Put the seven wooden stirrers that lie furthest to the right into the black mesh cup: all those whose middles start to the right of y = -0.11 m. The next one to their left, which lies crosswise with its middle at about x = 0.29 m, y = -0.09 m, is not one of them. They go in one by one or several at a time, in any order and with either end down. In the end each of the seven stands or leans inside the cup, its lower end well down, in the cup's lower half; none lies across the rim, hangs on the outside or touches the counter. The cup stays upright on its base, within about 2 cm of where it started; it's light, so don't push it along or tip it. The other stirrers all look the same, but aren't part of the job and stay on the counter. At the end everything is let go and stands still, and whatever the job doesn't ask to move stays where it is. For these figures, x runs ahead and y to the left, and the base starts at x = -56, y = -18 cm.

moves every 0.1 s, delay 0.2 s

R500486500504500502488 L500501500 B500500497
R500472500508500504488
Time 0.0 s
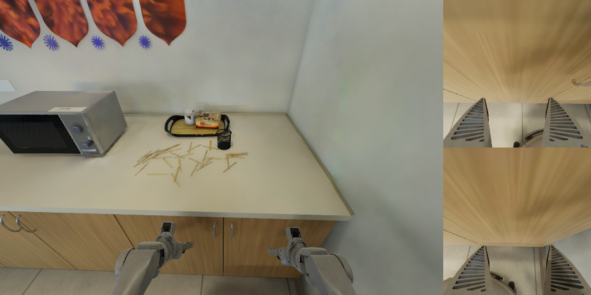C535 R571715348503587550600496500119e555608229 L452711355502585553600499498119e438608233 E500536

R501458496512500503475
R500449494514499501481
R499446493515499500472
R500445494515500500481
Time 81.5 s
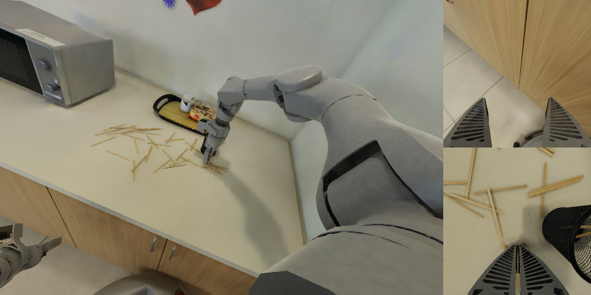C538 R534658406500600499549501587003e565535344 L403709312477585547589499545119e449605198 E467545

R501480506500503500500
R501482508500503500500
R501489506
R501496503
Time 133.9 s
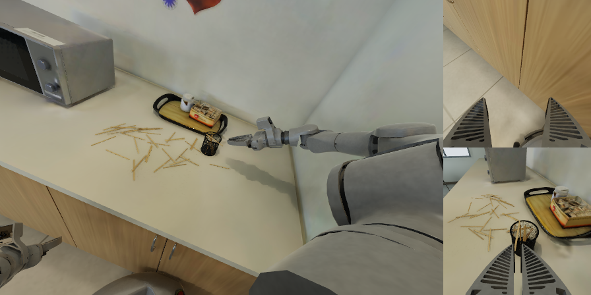C538 R552627418428561535543500590012e611537311 L403709312477585547589499545119e449605198 E467545

R500509496502503505500
R500509496502503504500
R500507497502502503500
R500505498502502503500
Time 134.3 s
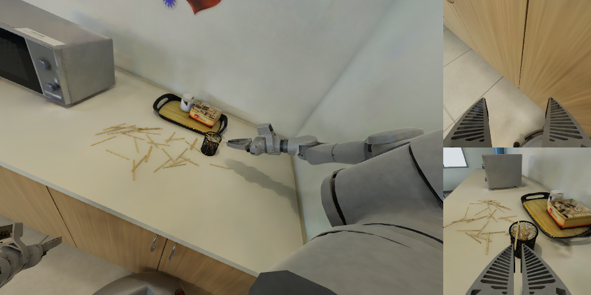C538 R552629418426554540547500588012e612539310 L403709312477585547589499545119e449605198 E467545

R500505499502502503500
R499505498501501503500
R499506498501501502500
R500505497501501502500
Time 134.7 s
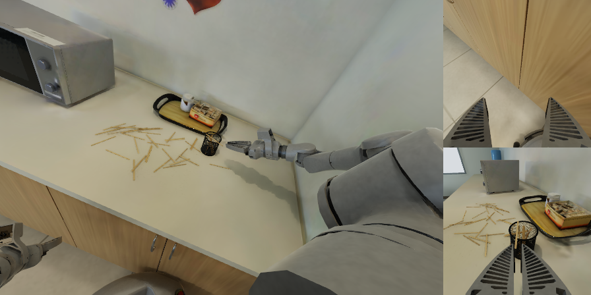C538 R552631417425549544550499586012e612540310 L403709312477585547589499545119e449605198 E467545

R500503499502502502500
R500504498
R500502499501501502500
R499501500501501503500
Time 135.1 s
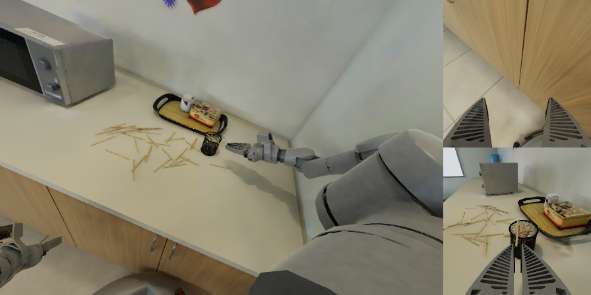C538 R552633416424546546552499585012e612542310 L403709312477585547589499545119e449605198 E467545

R500503498
R500503498
R500501499501501501500
R499501500
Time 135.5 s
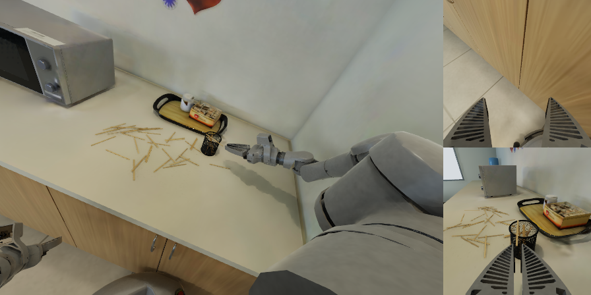C538 R552634416424544548553500585012e611543311 L403709312477585547589499545119e449605198 E467545

R499502500502501502500
R500501500502501502500
R501504497501501501500
R500502499
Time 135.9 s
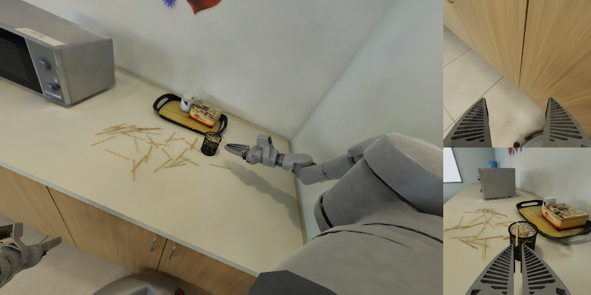C538 R552634416424541550554499584012e611544311 L403709312477585547589499545119e449605198 E467545

R499501500501501502500e496501505
Re497501505
R497501498
hold
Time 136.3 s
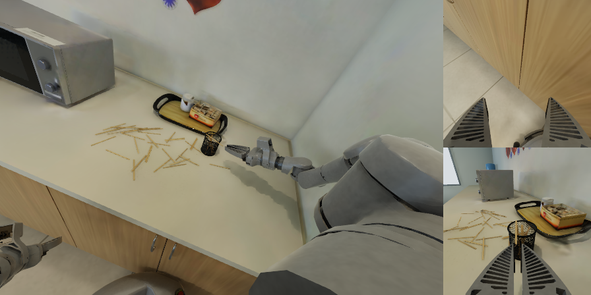C538 R552635416424539552556500583012e610544311 L403709312477585547589499545119e449605198 E467545

hold
R500498501
hold
hold
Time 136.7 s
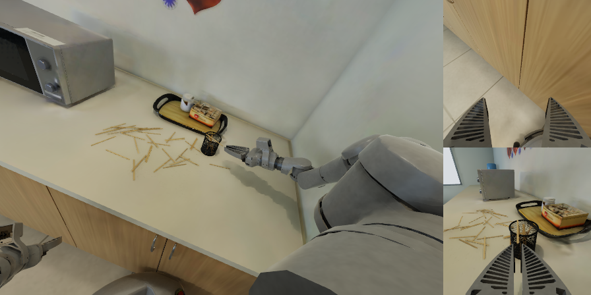C538 R552635416424539551555500583012e610544312 L403709312477585547589499545119e449605198 E467545

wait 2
R498501502
R495501503
R494502503
R497502503
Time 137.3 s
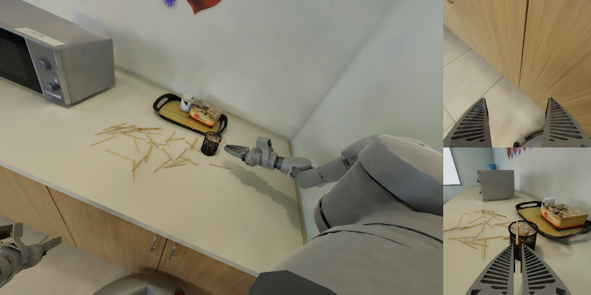C538 R551635416424539551555499583012e610545312 L403709312477585547589499545119e449605198 E467545

R498502503
R498502503
R497502504
R498502503
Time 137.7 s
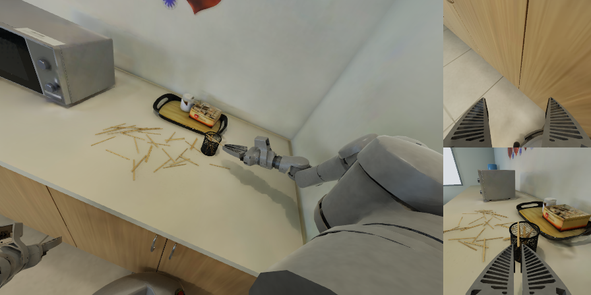C538 R549635417423539551555499584012e609545313 L403709312477585547589499545119e449605198 E467545

R498502503
R498502502
R498502502
R498502503
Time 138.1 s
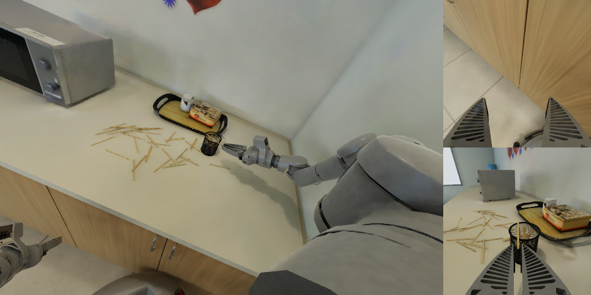C538 R548636418423539551555499583012e609545314 L403709312477585547589499545119e449605198 E467545

R498502503
R499502502
R500502502
R499502502
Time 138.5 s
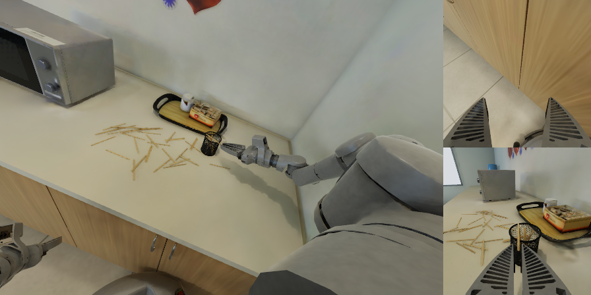C538 R547636418423539551555499584012e608545315 L403709312477585547589499545119e449605198 E467545

R499502502
R500502503
R500502503
R499503502
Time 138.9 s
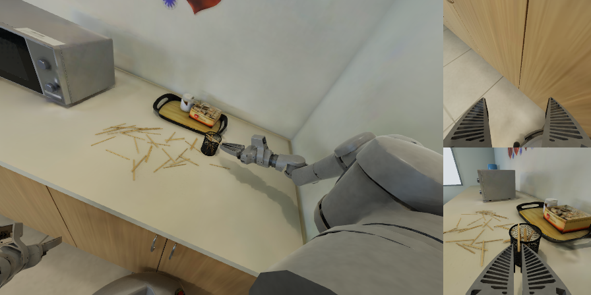C538 R546636419423539551555499584012e608545315 L403709312477585547589499545119e449605198 E467545

R499502502
R500502502
R500502502
R500502502
